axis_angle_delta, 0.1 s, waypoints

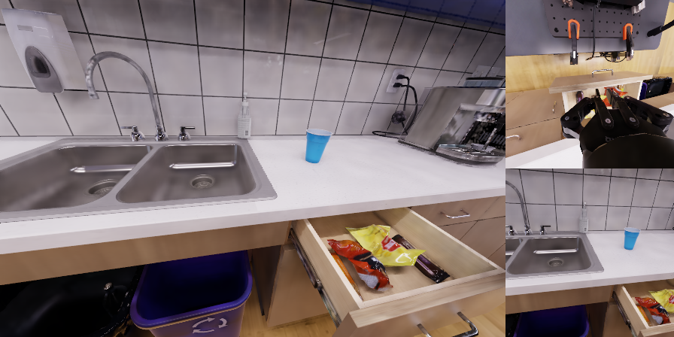R 297 -75 228, 0 29 -96, 5 96 29, 22. Camera 250 410 441, 86 -23 -46, -24 -97 5

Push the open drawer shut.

position: -2.8 0.0 -6.7; rotation: -0.96 -0.30 -0.02 1.9; gripper: 0.0
